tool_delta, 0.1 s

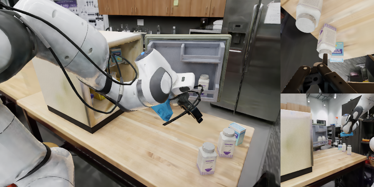R 201 414 614, 58 80 15, -33 6 94, 67. Camera 622, -2 44 90, 100 4 0

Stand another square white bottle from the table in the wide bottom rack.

R518470482505501515499
